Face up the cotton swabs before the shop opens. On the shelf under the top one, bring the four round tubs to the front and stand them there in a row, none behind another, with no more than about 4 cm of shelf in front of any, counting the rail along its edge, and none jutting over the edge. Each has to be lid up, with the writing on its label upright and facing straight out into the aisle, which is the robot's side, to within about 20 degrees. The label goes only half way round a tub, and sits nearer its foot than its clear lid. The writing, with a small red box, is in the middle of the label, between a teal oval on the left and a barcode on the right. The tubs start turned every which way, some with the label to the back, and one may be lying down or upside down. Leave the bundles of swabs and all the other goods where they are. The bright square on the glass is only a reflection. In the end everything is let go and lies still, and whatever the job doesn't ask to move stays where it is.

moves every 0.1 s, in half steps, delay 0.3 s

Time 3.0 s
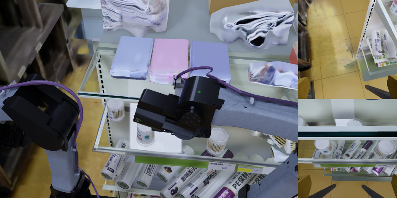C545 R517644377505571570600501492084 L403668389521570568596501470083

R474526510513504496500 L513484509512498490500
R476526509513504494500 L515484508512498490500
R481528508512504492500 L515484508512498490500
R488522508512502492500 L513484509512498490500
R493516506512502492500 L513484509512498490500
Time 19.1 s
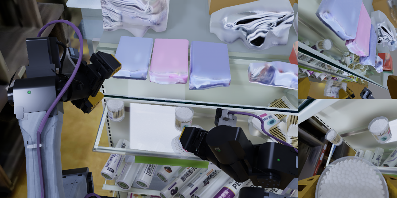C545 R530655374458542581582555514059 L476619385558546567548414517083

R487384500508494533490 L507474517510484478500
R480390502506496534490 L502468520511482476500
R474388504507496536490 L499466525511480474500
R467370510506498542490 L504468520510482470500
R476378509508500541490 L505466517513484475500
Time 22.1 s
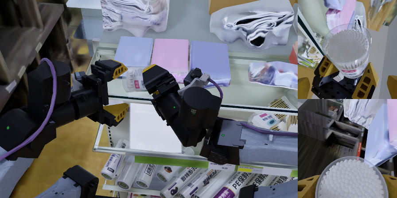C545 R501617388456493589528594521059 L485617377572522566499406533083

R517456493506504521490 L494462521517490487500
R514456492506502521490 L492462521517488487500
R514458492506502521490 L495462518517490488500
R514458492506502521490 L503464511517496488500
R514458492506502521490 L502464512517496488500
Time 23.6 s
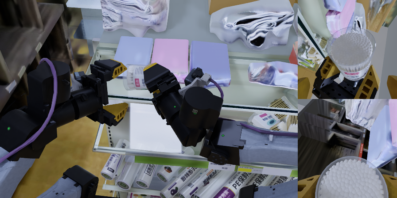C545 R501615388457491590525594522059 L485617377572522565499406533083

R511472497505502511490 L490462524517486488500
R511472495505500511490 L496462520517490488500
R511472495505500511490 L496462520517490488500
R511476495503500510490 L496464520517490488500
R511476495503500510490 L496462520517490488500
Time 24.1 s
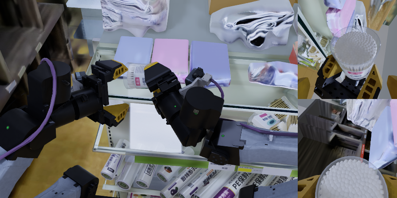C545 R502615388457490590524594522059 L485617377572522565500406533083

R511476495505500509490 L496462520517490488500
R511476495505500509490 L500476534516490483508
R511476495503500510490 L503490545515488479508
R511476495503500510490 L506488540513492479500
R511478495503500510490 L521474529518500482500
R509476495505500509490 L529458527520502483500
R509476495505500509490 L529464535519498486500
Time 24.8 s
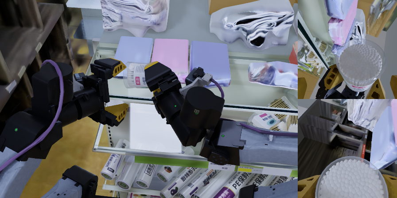C545 R502615388458489590524595522059 L485621381568523569496407535091

R509476495505500509490 L517466543517490487500
R509476495505500509490 L509468550515484489500
R509478495505500509490 L508468546515484489500
R509478495505500509490 L511470543515486489500
R509478495505500509490 L510472541515488489500
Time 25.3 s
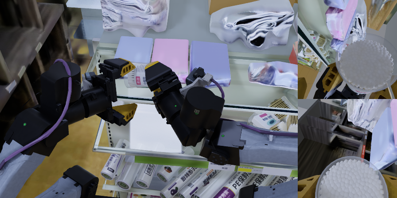C545 R502614388458489590523595522059 L490620382574519564496406533091

R509478495504500507490 L510474541514488490500
R509478495504500507490 L510472539514488490500
R509478495504500507490 L507474536514488490500
R507478494504498507490 L503474530514488490500
R507478494504498507490 L500472527514488490500
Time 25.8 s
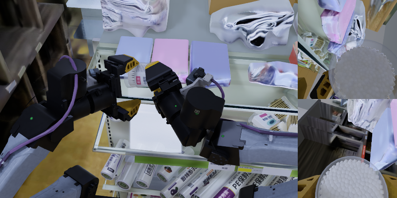C545 R502614388458489590523595522059 L492620385574519565496406533091

R509478495504500507490 L499472525514488490500
R509478495504500507490 L499472525514488490500
R509478495504500507490 L499472525513488488500
R508478493504498507490 L499472523513488488500
R509478495504498507490 L499472523514488490500
R507478496504500507490 L499472523514488490500
R507478496504500507490 L499474523514488490500
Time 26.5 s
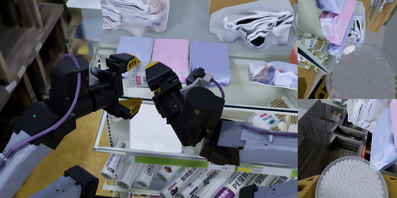C545 R502614388459489590523595522059 L492620386573519565495406533091

R507480496504500507490 L499474523514488490500
R507480496504500507490 L499474523514488490500
R507480496504498507490 L499474523512488490500
R507480494504498507490 L499474523512490490500
R507480496504500507490 L499476523512490490500
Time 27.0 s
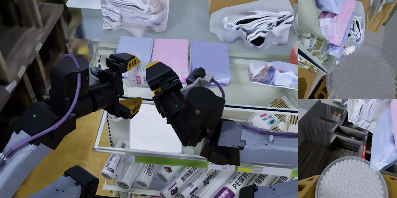C545 R502614388459489590523595522059 L493620386573519565495405532091

R507480496504500507490 L499474523512490490500
R507480496502500508490 L499476523512490490500
R507480496504500507490 L499476523512490490500
R507480496504498507490 L501474523512490490500
R507480494504498507490 L500474521512490490500
R507480494504500507490 L499476523512490490500
R507480496504500507490 L499476523512488490500
R507480496504500507490 L499474523512488490500
R507480496504498507490 L499476523512490490500
R507480496504498507490 L499476523512490490500
R507480496502500508490 L499476523512490490460
R507480496502500506490 L499476523512490490460
R510476497503500510490 L501484518508492491476
R510472497505500509490 L503490516507494494487
R510470497505500509490 L503490516507494494487
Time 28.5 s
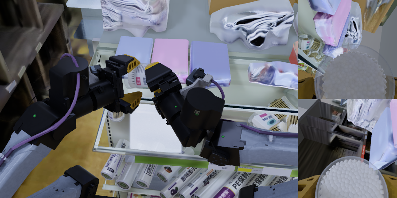C545 R502615387458489590524595522059 L492618387573516567493405530067

R510470497505500509490 L501490516507492494487
R510472497505500509490 L501490516507492494490
R510470497505500511490 L501490516507492494490
R510470497505500511490 L501490516507492494490
R510472497505500511490 L501490516507492494490
R510472497505500509490 L501490516507492494490
R510472497505500509490 L501490516507492494490
R510472497505500509490 L501490516507492494490
R508470498505500511490 L500490515505494494490
R507470496503498511490 L497490511505494496490
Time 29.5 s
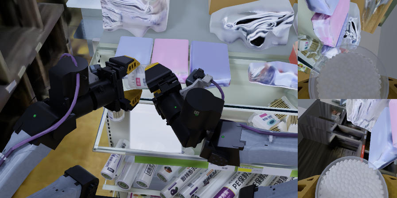C545 R502615387458490590524595522059 L492618387572515568492405529062

R505472496503496511490 L497490511505494496490
R505472496503496511490 L497490511505494496490
R505472494503496511490 L497490511505494496490
R505472494503496511490 L497490511503494497490
R505472494503496511490 L497490511503494497490
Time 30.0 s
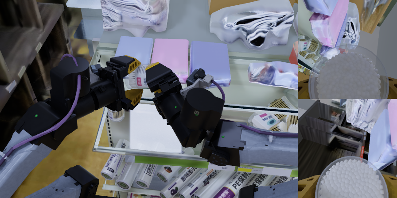C545 R503615388459490591525594522059 L493618388572514568492405529062

R505472494503496511490 L497492509503494497490
R505472494503496511490 L497492509503494497490
R503472495503496511490 L497492509503494497490
R503472495503496511490 L495492510503494497490
R503474495503496510490 L495492510503494497490
R503474495503496510490 L495492510503494497490
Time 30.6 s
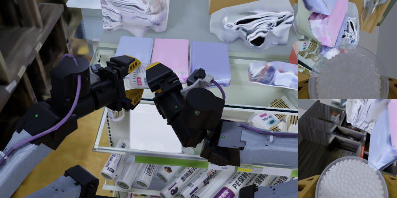C545 R503615388459490591525594522059 L493617388572513568491404528062

R503474495503496510490 L497492509503494497490
R503474495503496510490 L495494510503494497490
R503474495503496510490 L495492510503494497490
R503476495503496510490 L495494510501494498490
R501476496503496510490 L495494510
R501476496505496509490 L495496510
R501478496502496508490 L495496510
R501478496502496508490 L495496510
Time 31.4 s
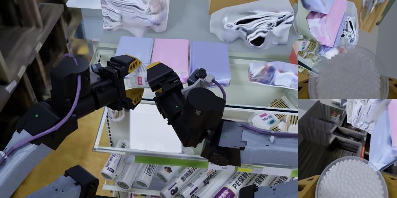C545 R503615388460489591524595522059 L493617388573512568491404527062

R499478496502496508525 L495496510
R499478496502496508525 L495498510
R499484498504498505517 L494496508
R494498500 L493492506
R494498502 L493492506
R494500502 L493494506
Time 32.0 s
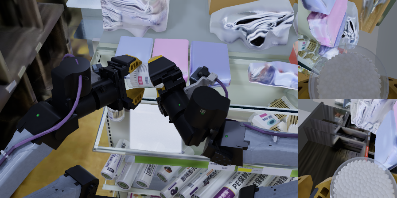C545 R504612387459486590520595523083 L494617388572513568490405528062

R494500500 L493494506
R494500502 L493494506
R505504475 L493494504
R517508451 L493494504
R523512437501496489500 L493494504
R523518439501492477500 L493500504
R516524462503490461500 L493502504
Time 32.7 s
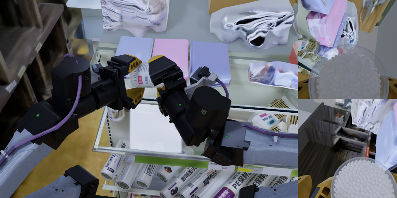C545 R505611384459485590518595524083 L494617388573512568489405528062

R507540483504490443500 L493502504
R499562496505488425500 L494496502
R492566494505482421500 L494494502
R496578493504478417500 L494492502
R499584490504474417500 L494492500
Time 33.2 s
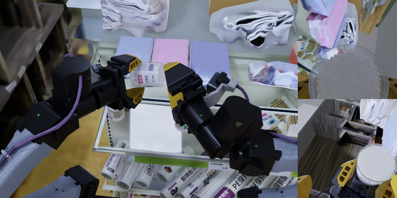C545 R511606375450484585520594529083 L493618389572513568489405529062

R505588490505472419500 L494490500
R509594487503470420500 L496490499
R510600484501468420500 L496490499
R509606481499466421500 L496490499
R515612479500464423500 L496490499
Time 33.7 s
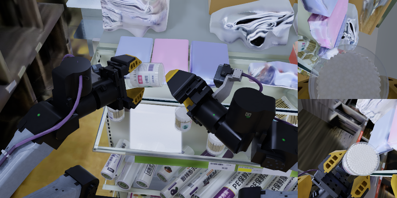C545 R516610374437497578543582538083 L493618389572513569490405529062

R518614476498462425500 L496490499
R521618473497460428500 L510506484509502516490
R522624470496458430500 L527520471511504530490
R522628470497460436500 L530530462512506540490
R523634472497460442500 L517530472515498543490
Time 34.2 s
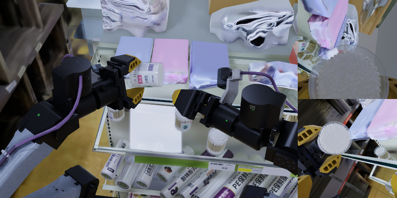C545 R521623373429519568563561548083 L493618389570514570490405529062

R517638474495462447500 L497520489518488538490
R519644480494466452500 L489512493521486533490
R521638481496466459500 L488506489521490529490
R526634484497470463500 L490504488521490529490
R518608482496474472500 L486498496517490522490
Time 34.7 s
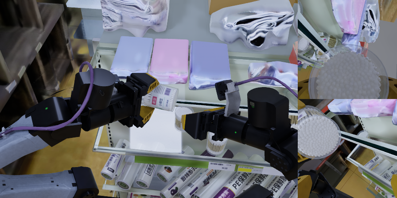C545 R527638372428537559570539560083 L502628379572530562517405526062

R516602478498474473500 L489504497518490524490
R525604480501476477500 L489506497518490524490
R540616488503482474500 L495514489518494526490
R526598484496484480500 L493508496514494519490
R521590481497480482500 L490516503515492521490
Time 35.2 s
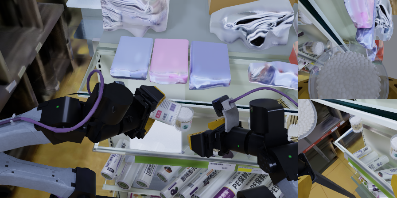C545 R532652373430543557570525567083 L504633376567537565533407518062

R526588484499482482500 L491528505516490524490
R541598492497492482500 L496542499515492529490
R547598496490494486500 L496556501516492533490
R546590501489494491500 L492558509516492533490
R548584506490496495500 L489554514518492532490
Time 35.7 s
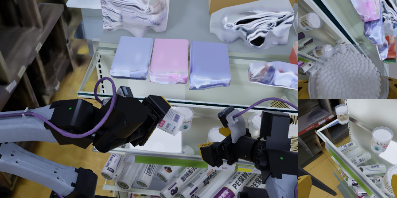C545 R542664376437547562573507568083 L506638373562541567546412511062

R526568496491494498500 L489536512515494523490
R532554496498498501500 L489536514518494524490
R544542499505506503500 L493538517518496526490
R561546502504514507500 L495546518521496529490
R534542494500506508500 L498530515517498522490
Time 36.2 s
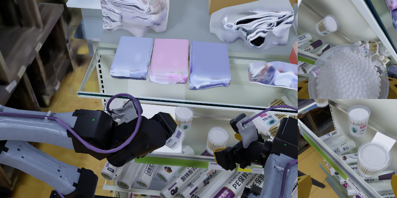C545 R555675381446553565577500564083 L507651373552548571562422507062

R500530487499496511500 L498534521520498523490
R476522484497492511500 L500544529523498528490
R471520481494494514500 L497540530522496525490
R471522480491494517500 L496542537524496530490
R471522480489496518500 L498544542524498532490
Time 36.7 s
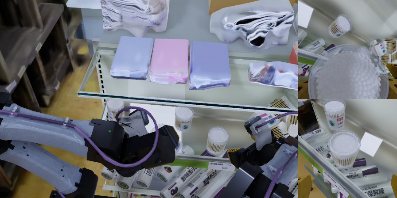C545 R567679384455552573582492557083 L507664374543551574576435501062

R470524478487496521500 L498530540523498527490
R470524478487496521500 L497532547522498531490
R470524478487496521500 L500530556522500533490
R470524478487496521500 L500522548521500527490
R470526478485496521500 L498518557520502532490
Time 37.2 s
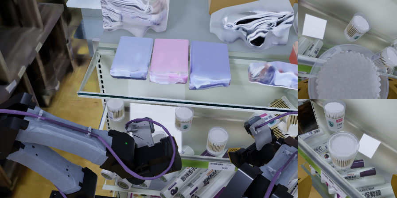C545 R567679384455551573582490557083 L507677380531553579588454497062

R470526478485496521500 L506510567521506535490
R472526477487496521500 L504504561517504530490
R472524477487496519500 L506510563514508533490
R472524477487496519500 L513508563510510533490
R470524478487496521500 L511508557506508527490
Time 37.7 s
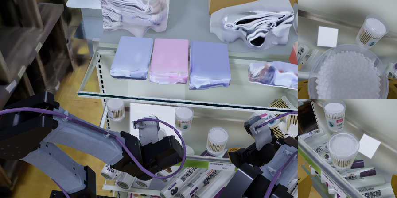C545 R567679384455551574582490557083 L505684390519552583596472496062

R472524477485498521500 L514512546505510524490
R472524477485498521500 L520508538503512518490
R470524478485498521500 L519510534503510516490
R470524478485498521500 L517508528502508514490
R472526477485498521500 L518504524503508510490
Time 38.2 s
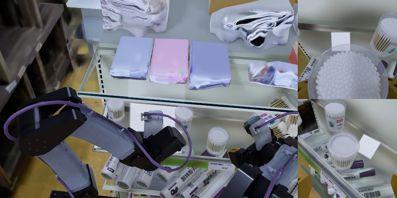C545 R567679384455551574581489557083 L504690400510552585599493493062

R472526477485498521500 L517500522502506508490
R472526477485498521500 L517498520503504503490
R472526477485498521500 L515498516
R472526477485498521500 L516498512
R472526477485498521500 L514498511
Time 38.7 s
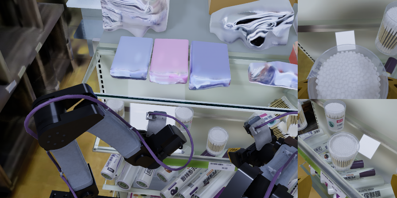C545 R567679384455551574581489557083 L504694403507553584600502491062

R475522480487498519500 L511500509
R481512485489498514500 L509504508
R484508488491498511500 L506504507
R486506489493498511500 L502504506
R489506491492498509500 L499504504
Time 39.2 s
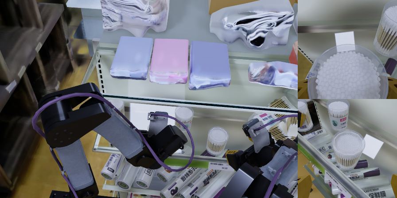C545 R565681383453550572581493558083 L506695404508552585600500490062

R489506491492498509500 L499504504
R491506490492500509500 L499504504
R491506492494500508500 L499504504
R491506492494500508500 L499504504
R489506493494498508500 L499504504
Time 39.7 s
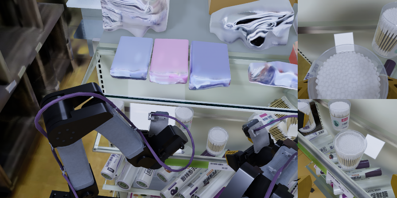C545 R565681383452550572581494558083 L506695405509551585600499490062

R491506492493498506500 L499504502
R491506492493500506500 L498504501
R491506492493500506500 L500504500
R491506492493500506500 L500504500
R491506492493500506500 L500504500
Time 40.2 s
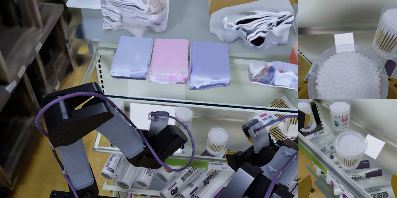C545 R565681383452550572581494558083 L506695405509551586599500490062

R491506492493500506500 L500504500
R491508492492500507500 L500504500
R491508492492500507500 L500504500
R491508492493500506500
R491506492493500506500
R491506492493500506500
R491506492493500506500
R491506492493500506500
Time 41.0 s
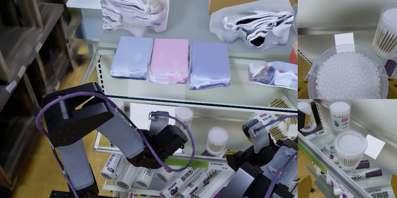C545 R565681383452550572581494558083 L506695405508551586599501490062

R491506492492500507500
R491508492492500507500
R491506492493500506500
R491506492493500506500
R491506492493500506508 L498502499498502501522
R491508492492500507508 L498502499498502501522
R491506492493500506505 L498500499500500500516
R491506492493500506500 L498496501
R491506492493500506500 L498494501
R491508492492500507500 L498492501
R489526512492492507500 L499488502506498498500
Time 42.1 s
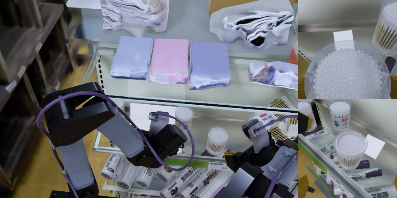C545 R565681383452550572581494558091 L506696405510554584599500488082

R486546529493482506500 L499488502506498498500
R483560549493478504500 L498486492506498498500
R490560564498480499500 L497482484506498498500
R504534555506490492500 L496478474506498498500
R517512541511500488500 L496470466507496496500
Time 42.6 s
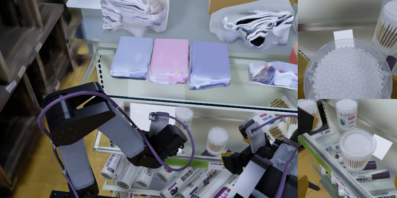C545 R561687385442551564575504566091 L506697405509554584599501488083

R520502525509506489500 L494458454510496493500
R515504514504506493500 L488452447512492492500
R511508507498504494500 L474444441510500497500
R509508503496504495500 L460440437507508502500
R509508503496504495500 L459446456509508502500
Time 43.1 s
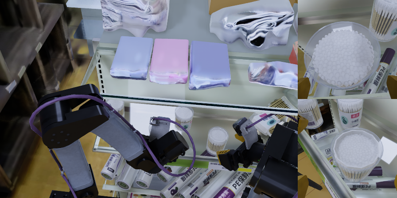C545 R560690391438549561571501570091 L507697398511557581599503484083

R509508503496504495500 L450460465505516509500
R509508503496504495500 L437476471499524519500
R507508504496504495500 L437482477496536520500
R509508503496504495500 L445488485491546519500
R507508502 L447510505493552519500
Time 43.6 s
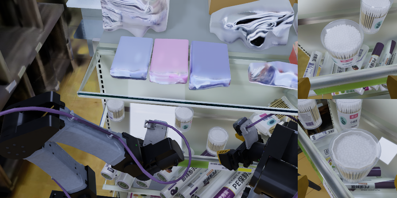C545 R560690391439549562571501570091 L503688388520558579597501475083

R507508502 L453524518495556518500
R507508502 L466526527500562515500
R507508502 L486514529506568507500
R507508502 L496506528511570497500
R507508502 L502494527521572485500
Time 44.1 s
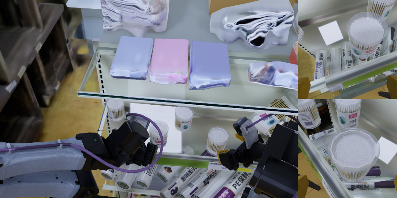C545 R560691391439550562572500570091 L487688391530565569590505456083

R504506501 L495484525527570479500
R502504501 L488480522533570478500
L481472527536568474500
L479462534541568475500
L498446534544558480500
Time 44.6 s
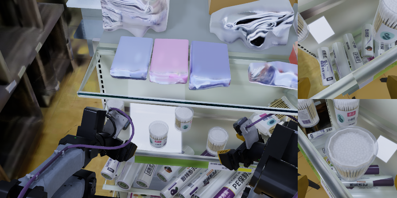C545 R561691391441551562572500569091 L474695398545568557579499439083

L496434556552552484500
L489444560545548484500
L478460557533538484500
L477472561526536484500
L486474558526536482500
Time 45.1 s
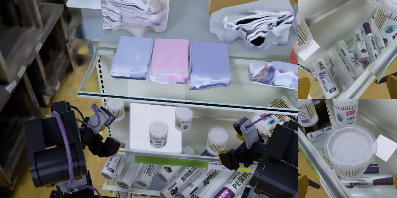C545 R561691392441551562573500569091 L467693405567556548561495421083

L487480562521534481500
L496480541516526483500
L507480529512522484500
L514482525509520483500
L514486527506518484500
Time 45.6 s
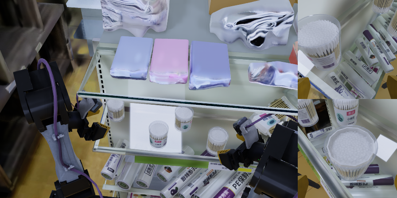C545 R561691392441552562572500569091 L459694420579547539546498411083

L516486524504516484500
L518484518504514484500
L521484513502512485500
L523486508500512485500
L525484507500512485500
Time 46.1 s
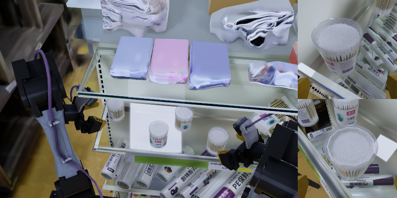C545 R561691392441552562572500569091 L457695428584542535538500408083

L524484510500510487500
L523484508500510485500
L524484503498508488500
L523484499498506488500
L523484493497506489500
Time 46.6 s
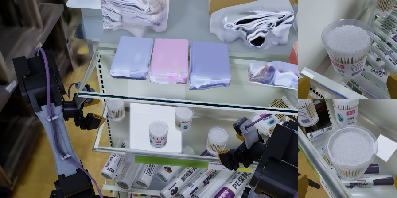C545 R561691392441552562572500569091 L457695431586540532534501406083

L523484493497504490500
L522484496497504490500
L522484496497504490500
L522484496497504490500
L522484496497504490500
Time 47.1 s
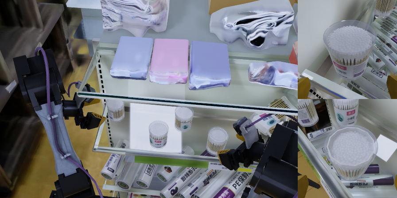C545 R561691392441552562572500569091 L457695431587539530533501406083

L522484496497504490500
L522484496497504490500
L518486497498504492500
L514488498500502492500
L512488498500502494500
L512490498498502494500
L511490497498502494500
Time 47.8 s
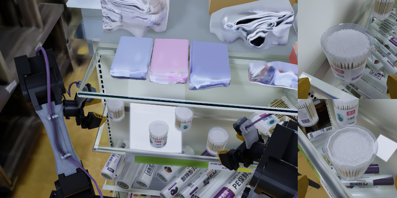C545 R561691392441552562572500569091 L458695431588538529532499405083

L511490497498502494500
L511492497498502494500
L512492498498502494500
L512492498498502494500
L512492498498502494500
L512492498498502494500
L512490498498502494500
L510492497
L506494498
L504496499
L504496499
L504498499
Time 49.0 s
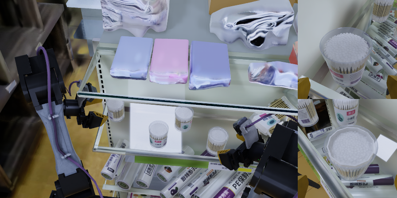C545 R561691392441552562572500569091 L459694431589537529531498405083

R497504505507490508500 L504498499
R493506512515480514500 L504498499
R483504526517480514500 L504498499
R478490538521486506500 L504498499
R484474538525492499500 L504498499
R481480533518496503500 L504498499
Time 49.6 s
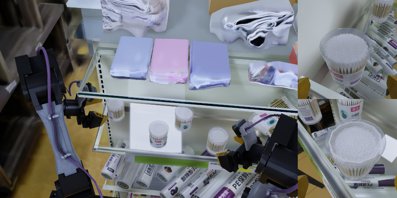C545 R560695391436551558569506572091 L459694431589536529531498405083

R482488522510500505500 L504498499
R478496517504500507500
R483500512502502506500
R487502512499504504500
R489502512
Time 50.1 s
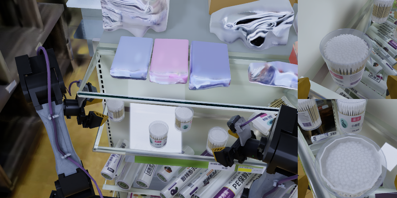C545 R556694397433545558565499576091 L460693431589536528531498405083

R489504512
R491506511
R496508507
R499506504
R502506501
